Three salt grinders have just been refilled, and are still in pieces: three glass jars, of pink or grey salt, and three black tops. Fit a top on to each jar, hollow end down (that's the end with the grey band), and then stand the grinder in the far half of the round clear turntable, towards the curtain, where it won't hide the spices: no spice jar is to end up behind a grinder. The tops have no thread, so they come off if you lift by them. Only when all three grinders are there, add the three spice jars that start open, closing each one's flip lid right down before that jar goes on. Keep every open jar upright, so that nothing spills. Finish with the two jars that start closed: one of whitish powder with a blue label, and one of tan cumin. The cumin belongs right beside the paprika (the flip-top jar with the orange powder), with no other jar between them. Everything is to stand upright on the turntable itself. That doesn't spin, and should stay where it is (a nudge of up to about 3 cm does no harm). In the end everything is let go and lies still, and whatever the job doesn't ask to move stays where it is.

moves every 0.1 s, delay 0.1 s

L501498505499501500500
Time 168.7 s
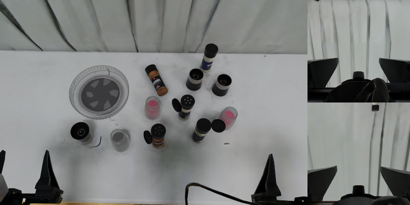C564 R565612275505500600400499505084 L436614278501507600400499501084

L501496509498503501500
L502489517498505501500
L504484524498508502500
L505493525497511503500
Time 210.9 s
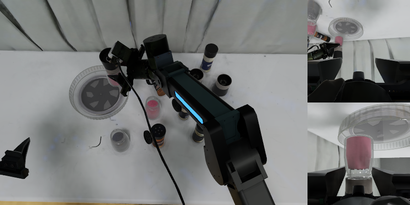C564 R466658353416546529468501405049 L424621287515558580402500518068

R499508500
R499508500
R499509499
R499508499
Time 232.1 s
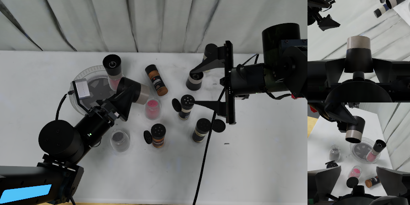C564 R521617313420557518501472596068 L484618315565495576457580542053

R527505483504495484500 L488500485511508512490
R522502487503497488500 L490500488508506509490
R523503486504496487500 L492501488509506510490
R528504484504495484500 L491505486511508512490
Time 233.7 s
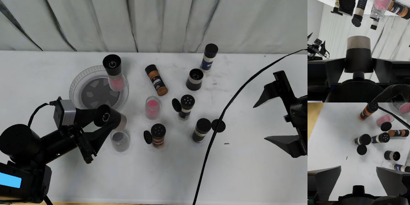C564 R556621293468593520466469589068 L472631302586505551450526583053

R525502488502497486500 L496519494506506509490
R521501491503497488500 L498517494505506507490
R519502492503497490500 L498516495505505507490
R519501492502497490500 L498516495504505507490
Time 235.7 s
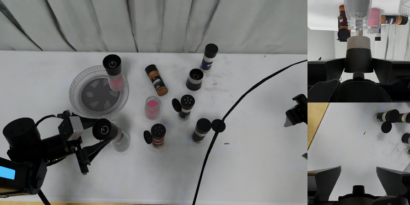C564 R573622284495597525452476584068 L469644299590516540459501591053

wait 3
L500502500
L500504500501500500490
L499508500
L499511500502500500490
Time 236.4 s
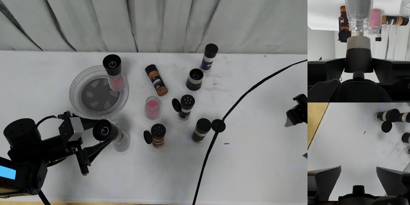C564 R573622284495597525451476584068 L470645299590516540459501591053

L499512500
L499512501
L500510502
L501508503
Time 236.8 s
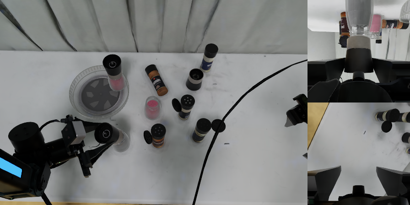C564 R573622284495597525451476584068 L470650298590516540460500592053

L503505503
L505503504
L506503505498498504490
L506503505497498507490
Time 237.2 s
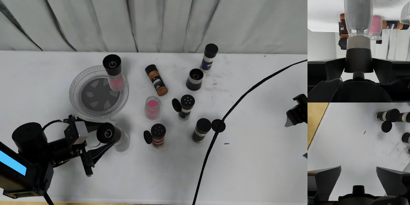C564 R573622284495597525451476584068 L471650299590516540460500592053

L505505505495498512490
L505505505494499515490
L503506502495499511490
L502507501495499512490
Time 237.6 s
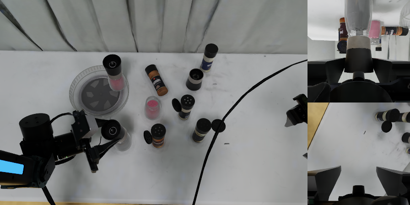C564 R573622284495597525451476584068 L474651300587531538460500592053

L504506503494499515490
L502505502495499512490
L500506501496499509490
L500504502496500509490
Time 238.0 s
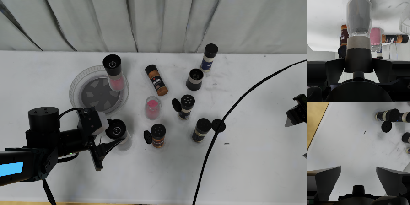C564 R573622284495597525451476584068 L475652301582545536460500592053

L500503502497499507490
L499503501499499504490
L499502501
L499502501
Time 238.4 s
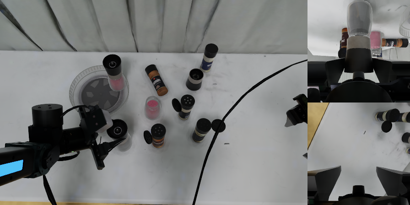C564 R573622284495597525451476584068 L476652301580550534460500592053

L498502501
L498502501
L499502501
L499502501
L499501501
L499501501
L499501501
hold
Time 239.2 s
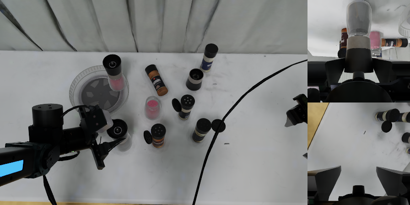C564 R573622284495597525451476584068 L476652301579550535460500592053

L499501500500500500516
L499501500500500500516
L500500500500500500512
L501499499
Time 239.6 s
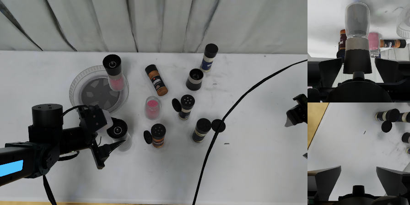C564 R573622284495597525451476584068 L475653301578551536459499591067

hold
L501499499
L502499499
L497496497
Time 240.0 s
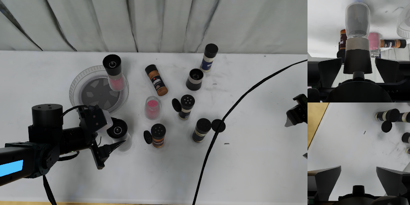C564 R573622284495597525451476584068 L475653301579551535459500591067

L493493496
L485489493
L480486490501501499500
L481498490502503495513
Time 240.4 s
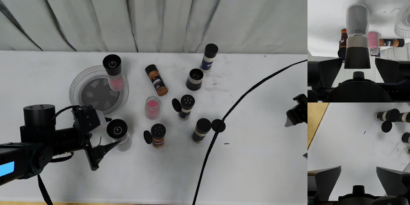C564 R573622284495597525451476584068 L470649300579550536459500591067

L486512491502505491513
L492521494503506490507
L497520498505505491500
L499516500506505492500
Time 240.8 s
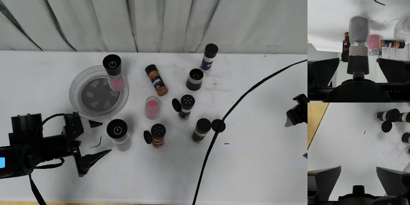C564 R573622284495597525451476584068 L466657297586540532464503593080

L499512501505504493500
L499509501504503495500
L500505500503502497500
L500504500502502497500
